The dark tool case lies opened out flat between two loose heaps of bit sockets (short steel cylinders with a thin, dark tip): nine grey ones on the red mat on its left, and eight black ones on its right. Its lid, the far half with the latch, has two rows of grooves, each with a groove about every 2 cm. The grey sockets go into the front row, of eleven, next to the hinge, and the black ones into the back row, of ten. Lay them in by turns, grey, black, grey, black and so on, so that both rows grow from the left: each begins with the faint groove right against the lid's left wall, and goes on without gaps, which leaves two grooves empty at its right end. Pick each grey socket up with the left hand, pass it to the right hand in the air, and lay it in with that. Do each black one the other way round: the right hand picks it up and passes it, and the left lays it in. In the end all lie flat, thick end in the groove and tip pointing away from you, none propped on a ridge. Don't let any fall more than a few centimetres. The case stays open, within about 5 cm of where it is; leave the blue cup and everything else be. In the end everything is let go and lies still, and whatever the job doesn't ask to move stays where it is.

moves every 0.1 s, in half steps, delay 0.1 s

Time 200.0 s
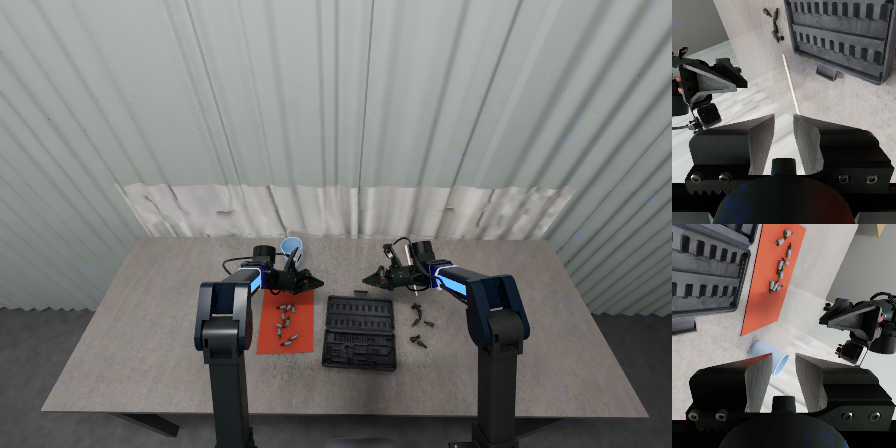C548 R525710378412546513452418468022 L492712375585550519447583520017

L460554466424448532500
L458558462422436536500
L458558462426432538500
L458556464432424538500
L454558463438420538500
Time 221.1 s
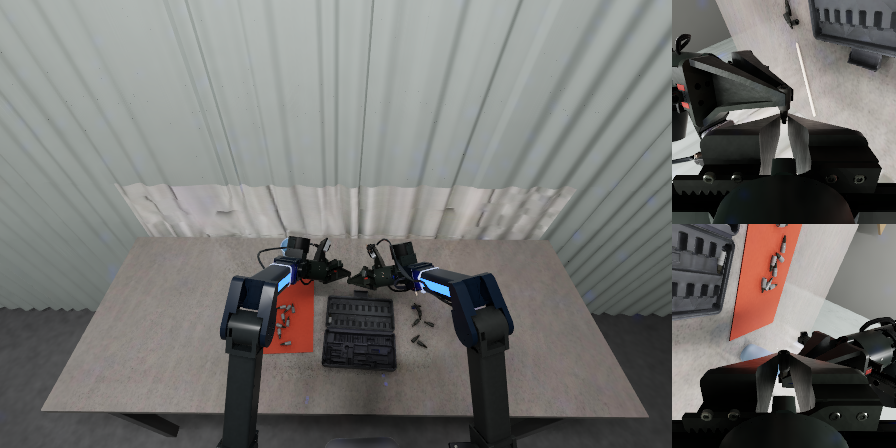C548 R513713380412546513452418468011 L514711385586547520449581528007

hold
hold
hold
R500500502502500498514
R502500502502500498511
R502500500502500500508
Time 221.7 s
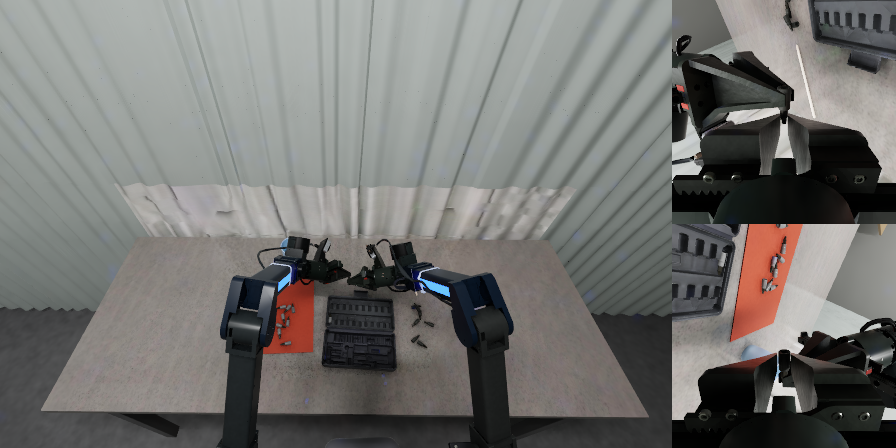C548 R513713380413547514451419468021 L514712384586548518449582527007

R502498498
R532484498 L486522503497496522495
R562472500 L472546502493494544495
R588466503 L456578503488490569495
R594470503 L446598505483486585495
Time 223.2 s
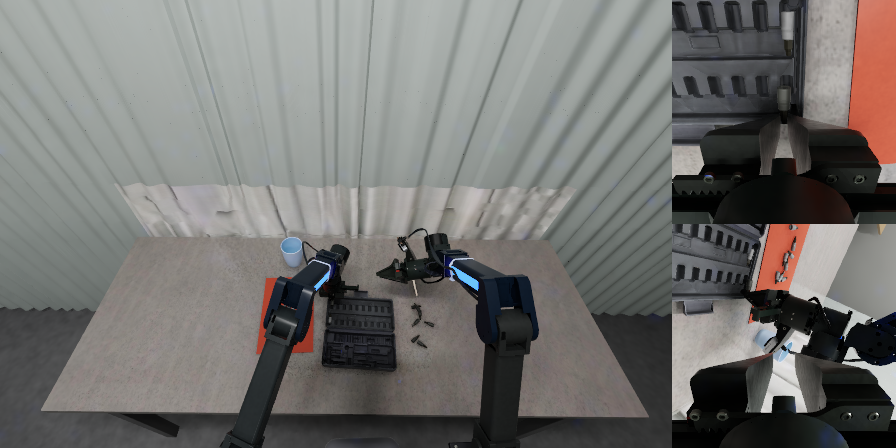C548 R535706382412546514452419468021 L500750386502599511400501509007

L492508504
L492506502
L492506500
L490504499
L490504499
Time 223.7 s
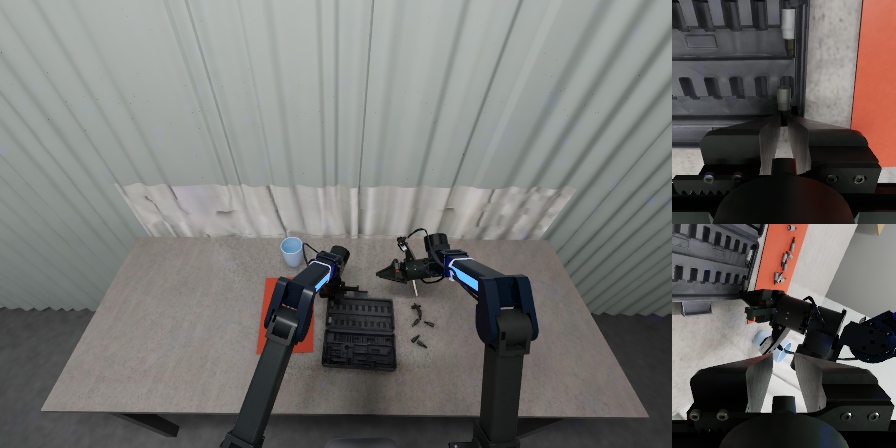C548 R535706382412546514452418468021 L500751386502599512400501509007

L492504502
L496502502
hold
hold
hold
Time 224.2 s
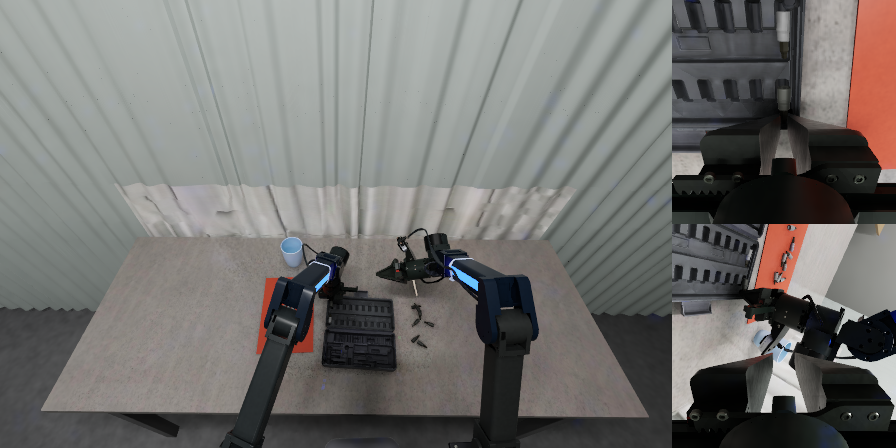C548 R535706382412546514452418468021 L499752386501599512400500507007

L500498502502500500514
L500498500502500500511
L500498500500500500507
L500494500
L500472500
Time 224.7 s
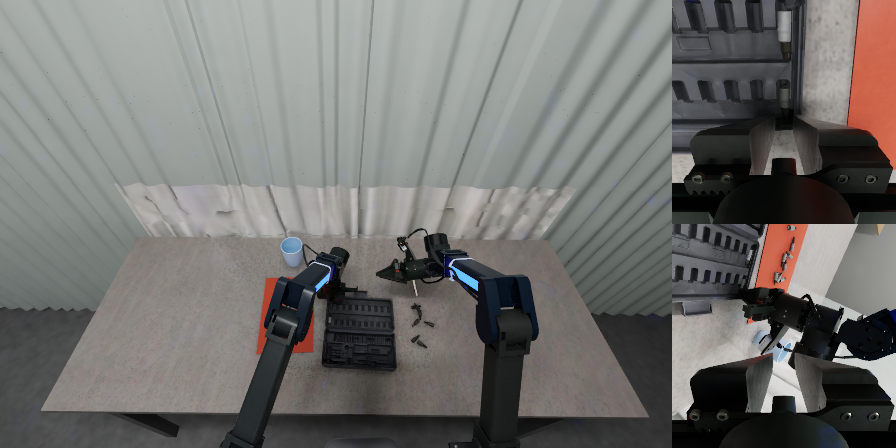C548 R535706382412546514452418468021 L499752386501599512400500507016

L500456500
L490442491498476496500
L481440481498450494500
L461452454495422490500
L444464437493406490500
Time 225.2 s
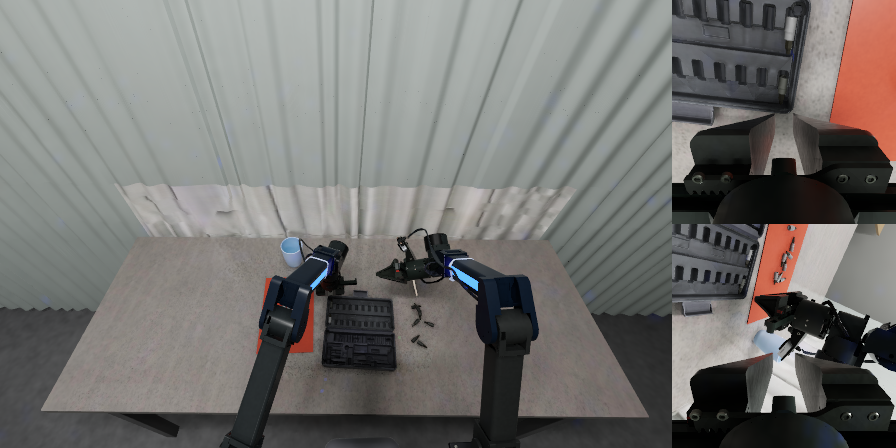C548 R535706382412546514452418468021 L496741382500599510402502481016

L436476432493398488500
L436482432495396488500
L438490432495396490500
L438496432496396492500
L438504430496396494500
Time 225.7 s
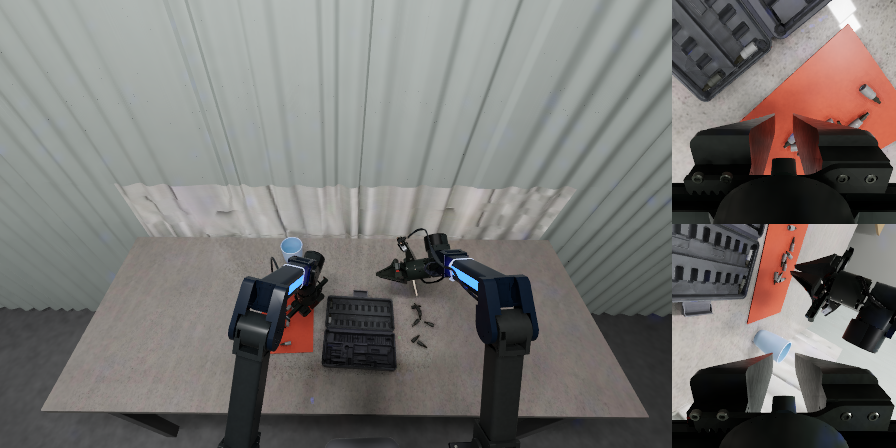C548 R535706382412546514452418468021 L481737366499600504440503420016

L436508430496396494500
L443518439496402494500
L449526447496410496500
L468532464498442498500
L483530479500470498500
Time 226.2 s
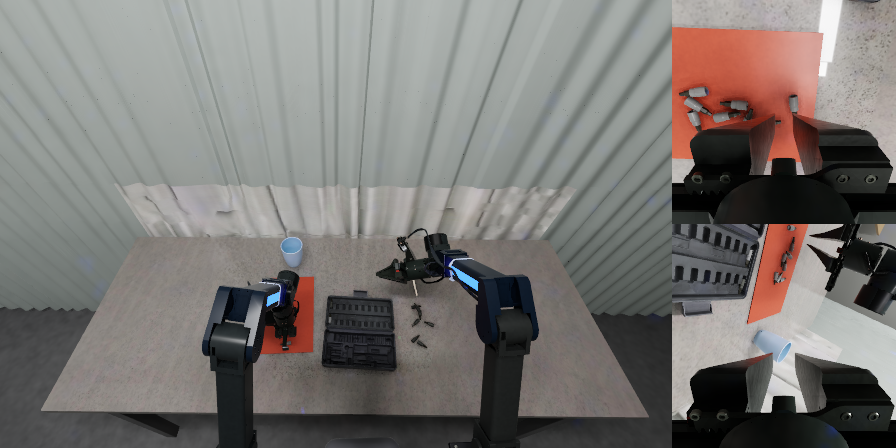C548 R535706382412546514452418468021 L467741351499600500511500401016

L496518494500488498500
L500508496
L500502494
L500502496
L500502494
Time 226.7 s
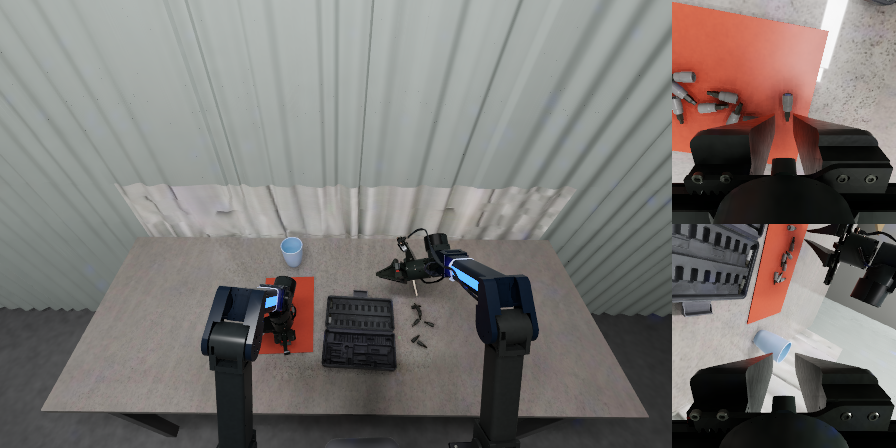C548 R535706382412546514452418468021 L466744350500600501520501402016

L500502494
L500502494
L500502494
L498502496
L500500498
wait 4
L500526500
L500552500
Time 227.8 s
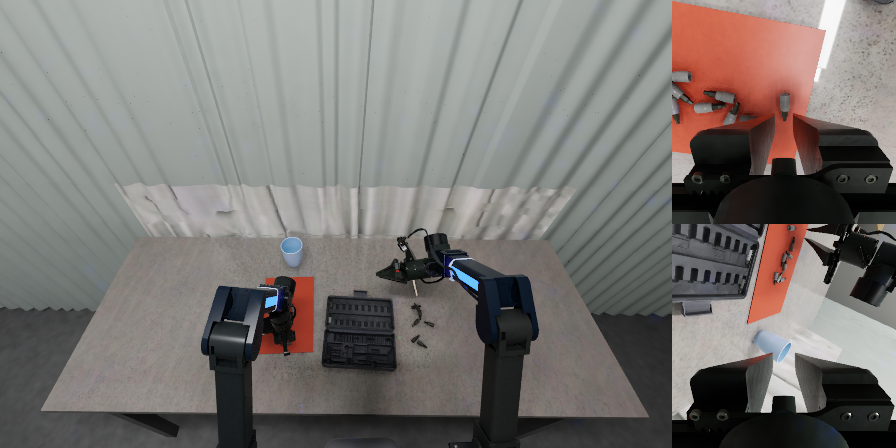C548 R535706382412546514452418468021 L466745350500600500520500402016

L500556500
L500542502
L502530506
L500526504
L500514502
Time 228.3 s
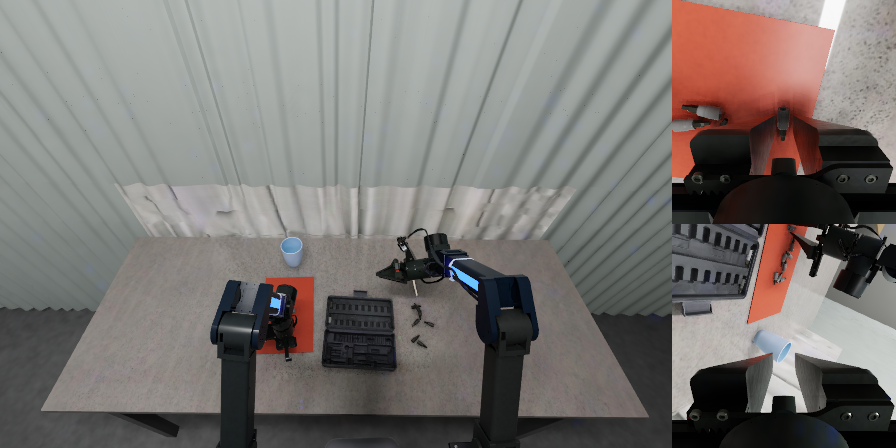C548 R535706382412546514452418468021 L466755349500600499520499402016

L500506502
hold
L500500500
L500500500502500500484
L500498500500500500484
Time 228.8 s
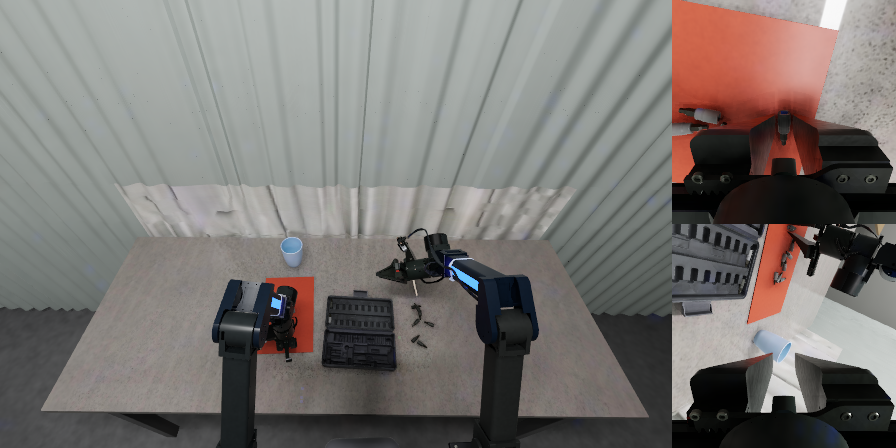C548 R535706382412546514452418468021 L466756349500600500520500402014

L500498500500500500490
L500498500500500500490
L500498500500500500490
hold
L500476500
L500454500
L508440506505522490490
L517438511507542478490
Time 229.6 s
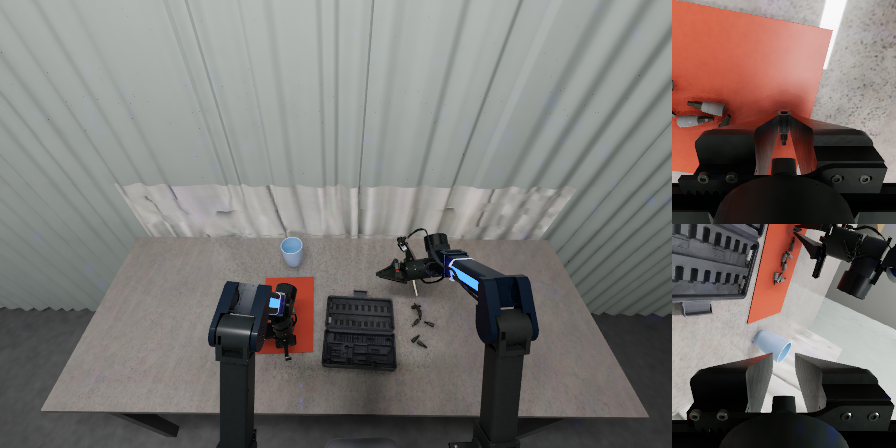C548 R535706382412546514452418468021 L466751350501600500519500402011

L537432524516566469490
L556426537522582461490
L569428548532590460490
L575432548538590460490
L577436549546586463490
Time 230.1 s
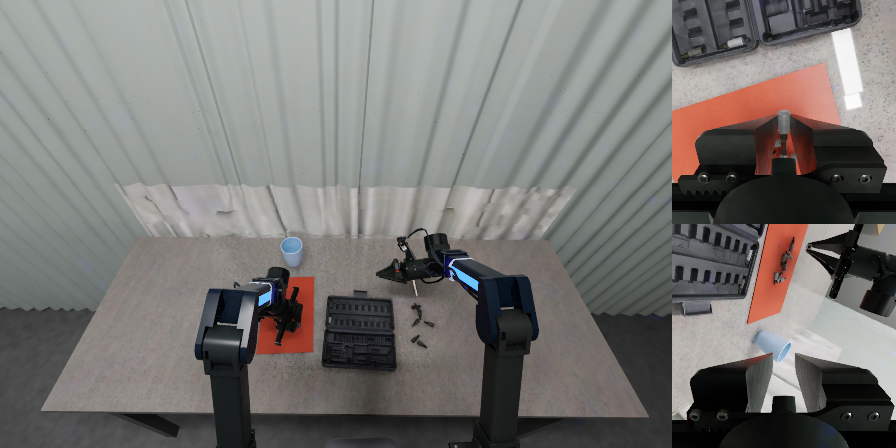C548 R535706382412546514452418468021 L478733358534594508463522410011

L579438553554584463490
R486502503 L581442557560580465490
R470504504 L587444559566578466490
R453508509 L589448557574572466490
R445514511 L589448557578568466490
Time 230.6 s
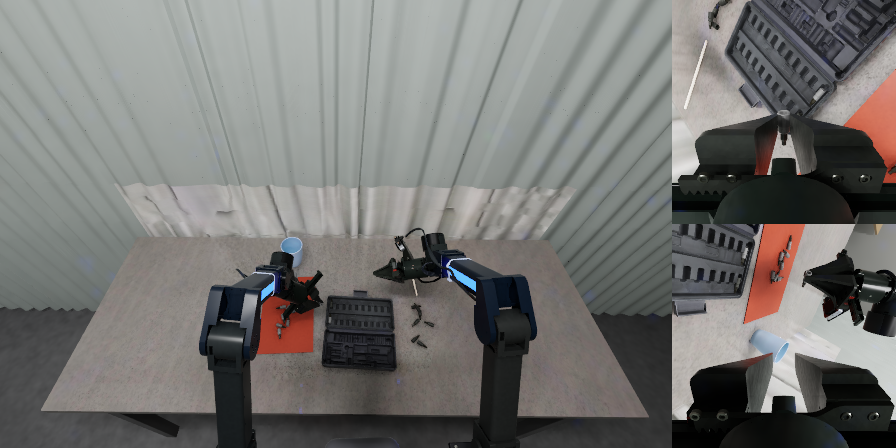C548 R531705382412545513453418467021 L494722368563576515435562456011

R447516511 L583452557578558470490
R453512513 L579454553576550472490
R465510514 L564466540563536478490
R473508512 L550472529551526483490
R489508511 L529482518533516490490
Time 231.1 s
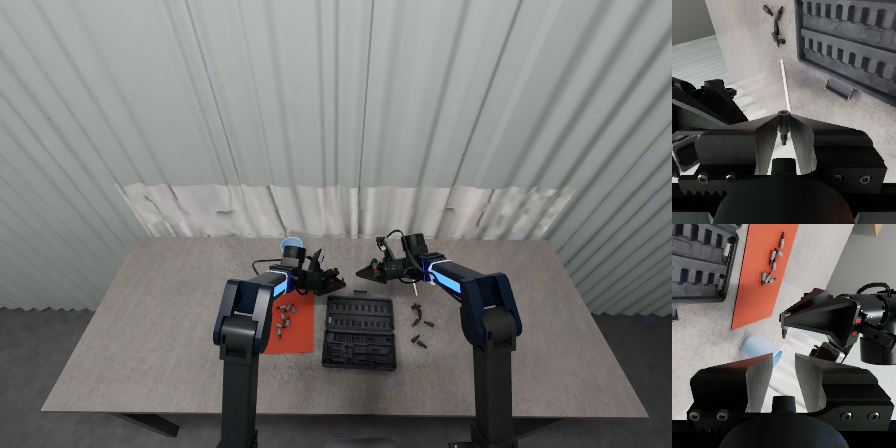C548 R519707383412545512453418467021 L510715378583552520445582516011

R497506510 L514488509516510493490
R502506508 L506492504508506496490
R502506506 L506492504508504496490
R504506506 L504492504506502496490
R504508506 L504492504506502496490
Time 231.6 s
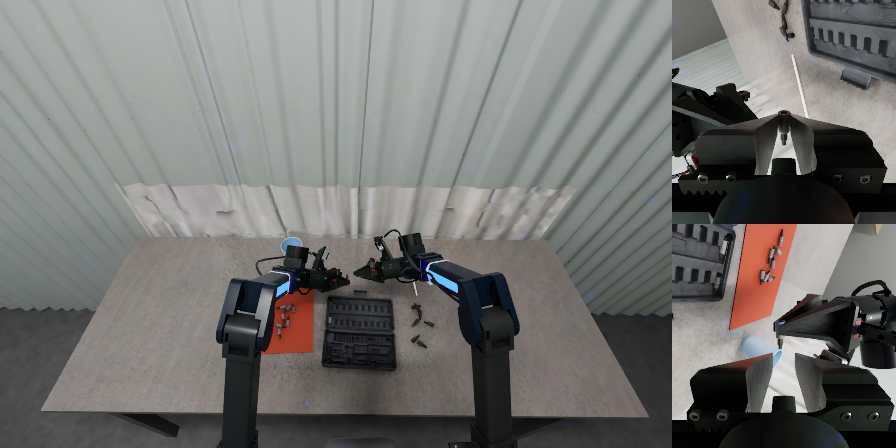C548 R518707383412545513453418468021 L512714379585548521448581526011

R502506504 L504496502
R502502504
hold
hold
hold
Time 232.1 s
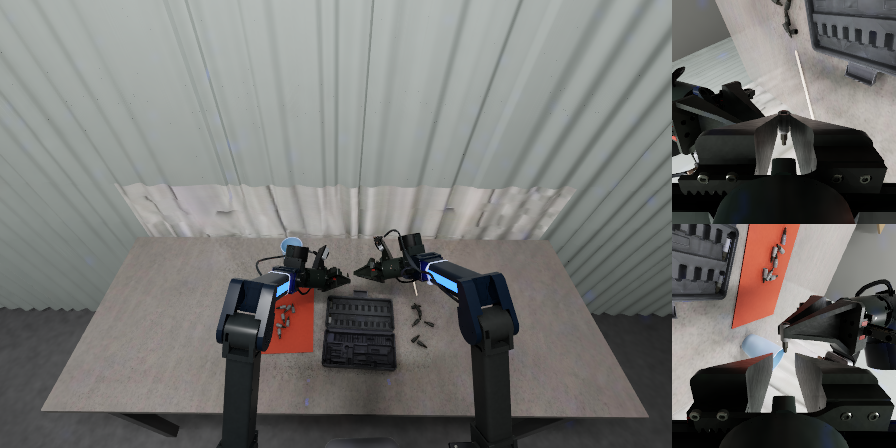C548 R518708384412546513452418467021 L513713380586547521449581528011

hold
R478508505498498498500
R455518509496494498500
R460518504496496498500
R472514494
R490504499
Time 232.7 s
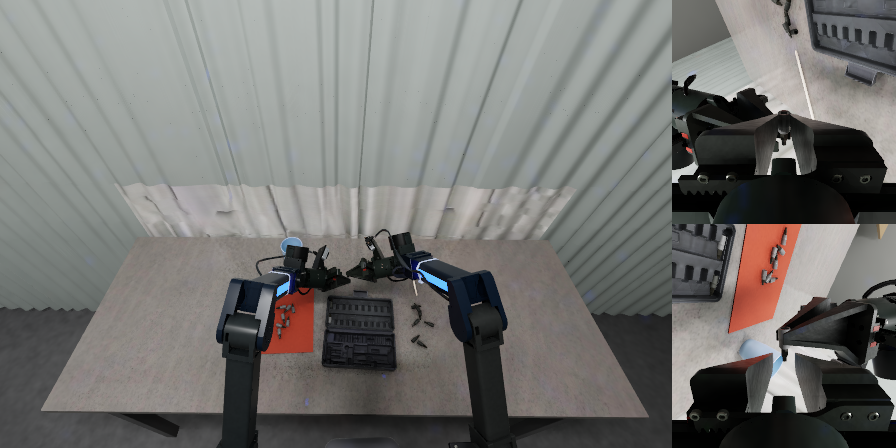C548 R512711385413547511452419467021 L513714380586546521449581528011

hold
R498500500498500500478
R500498500500500500478
R500500498498500500492
R500500498498500500494
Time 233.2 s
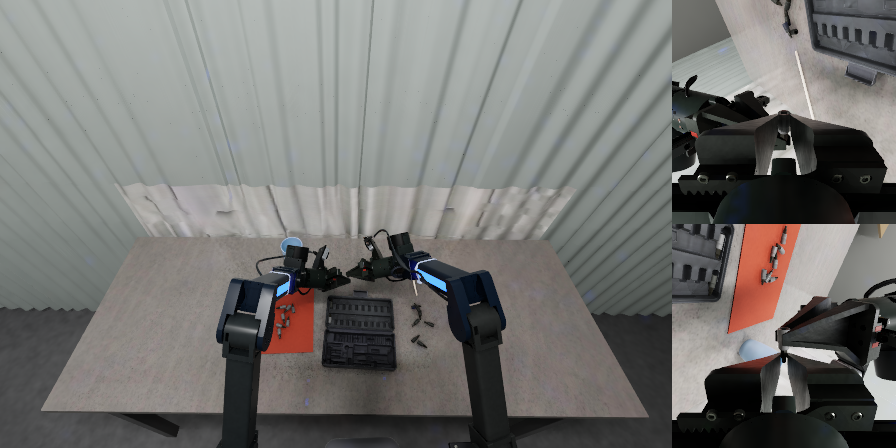C548 R511711386413547511452419467006 L513714380586546521449581528011

R500500498498500500494
R500500498500500500494
L498498500500500500514
L498498500500500500512
L498498500500500500509
L496498500
R502520494495504484494 L466488496
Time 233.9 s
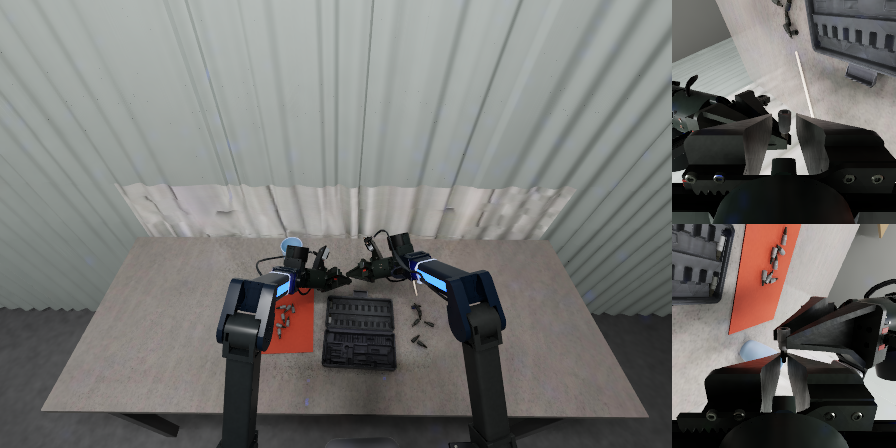C548 R512711385413547511452419468006 L513714380586546521449582528022

R507542488490508465494 L436478494
R495562478485514445494 L400468494
R484572467484516435494 L384464493
R474576462484520429494 L378466493
R478582465484526427494 L380468491502504502500
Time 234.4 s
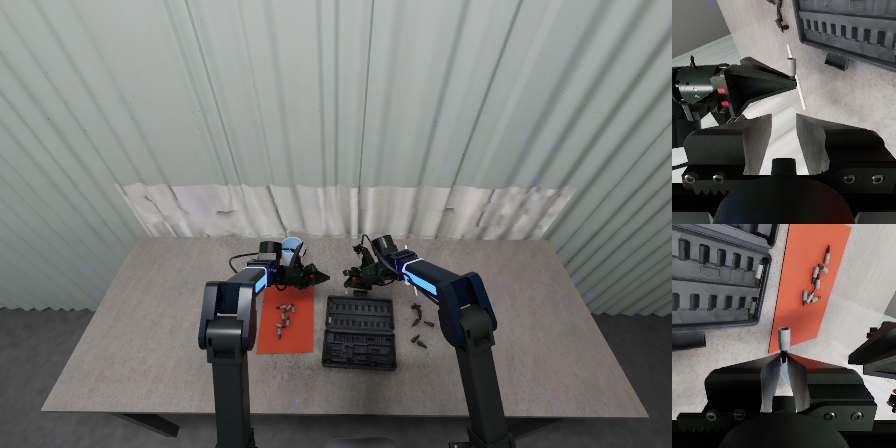C548 R509722381436576512423439480006 L493708380586546522449582527022

R484584467486530427494 L393474488
R488584469488532427494 L403482486
R495580476492530433494 L427486488
R503576480493526440494 L447488489
R513558489496518462494 L476494491
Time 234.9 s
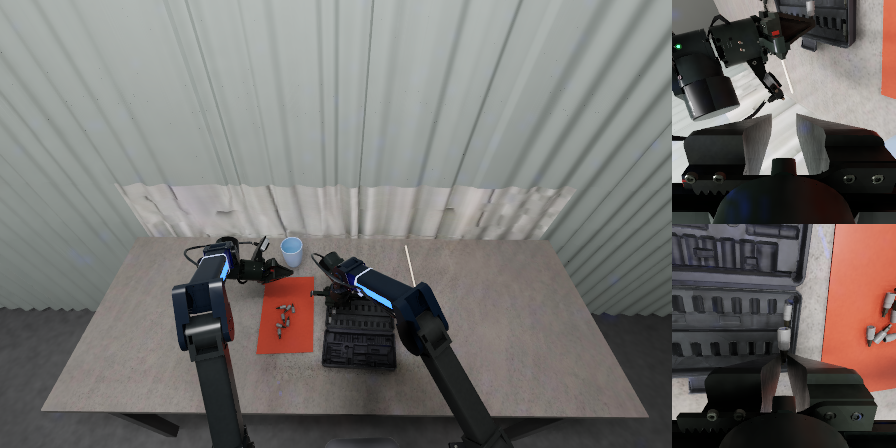C548 R501740374487598513401487499006 L468702380585547522448581528022

R519544491497510482494 L494498492
R514534501500506494494 L502498494
R508536504 L502498498
R508532502 L502498498
R508522500 L502498498
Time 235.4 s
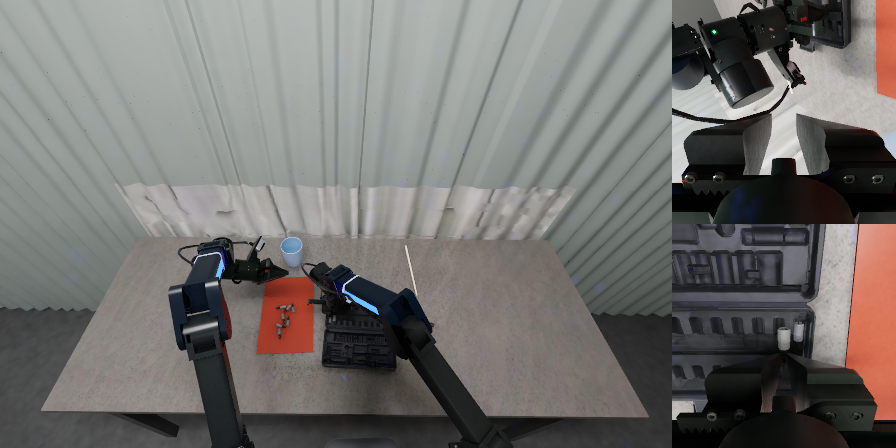C548 R502750372499599512400498504006 L466702379586547522448581529022

R508512502
R506510502
R506510502
R506508502
R506508502
R506510502
R506508502
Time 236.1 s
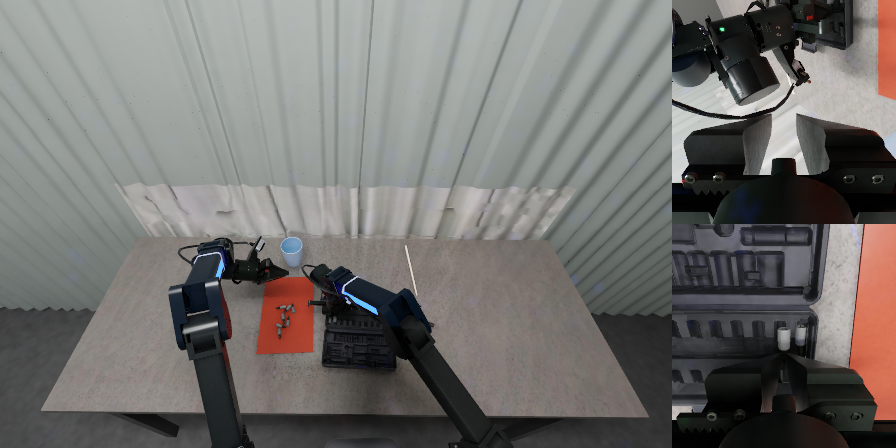C548 R502751372499599512400499505006 L466702379586546521449581529022

R504506500
hold
R500496500
R500496500
R500496500
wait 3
R500498500500500500514
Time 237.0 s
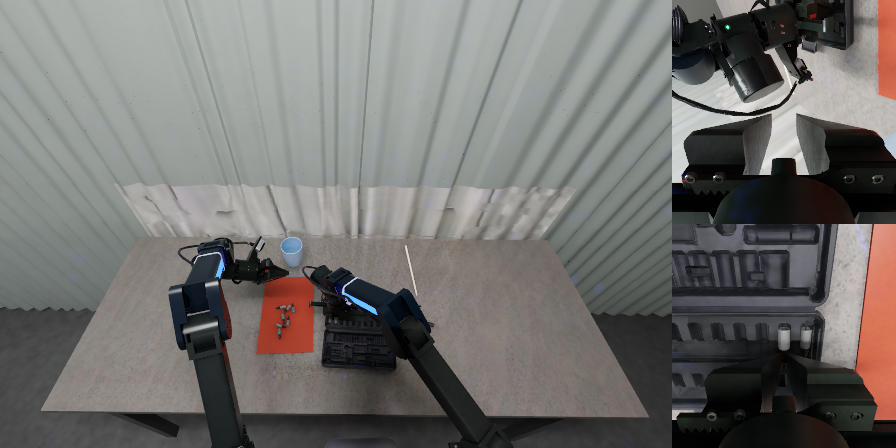C548 R503752372500599512400500505006 L466702379586546521449581529022

R500496500500500500510
R500496500500500500506
hold
R498478500
R498458500
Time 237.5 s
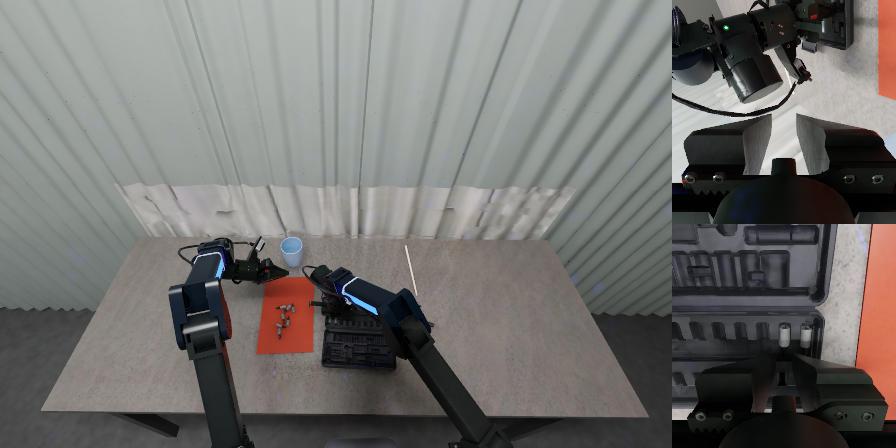C548 R503752372501599512400500505016 L466702379586546521449581529022

R516446495498524504500
R535446486496548506500
R572460474493576510500
R598470468493592510500
R606478470495600512500
